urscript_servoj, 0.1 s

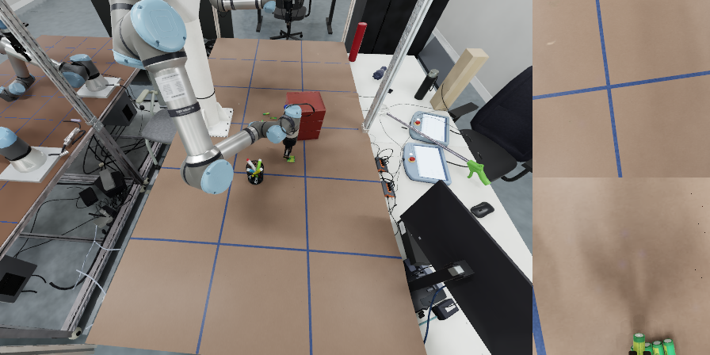R joints 42 -67 92 -79 117 -111, 495 -299 43, 0 0 -100, 20 98 0, 9. L joints -87 -85 -109 -90 -133 -3, 479 746 289, 12 2 -99, -17 -99 -4, 88. Camera 431 -1133 1009, -4 58 -82, 100 6 0
servoj([0.7338, -1.1667, 1.6004, -1.3794, 2.0484, -1.9447]) # right
rq_move(229) # right
servoj([-1.5265, -1.4807, -1.9034, -1.5791, -2.3269, -0.0508]) # left
rq_move(0) # left

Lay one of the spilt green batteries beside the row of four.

servoj([0.7815, -1.1751, 1.5651, -1.3573, 2.0751, -2.1714]) # right
rq_move(254) # right
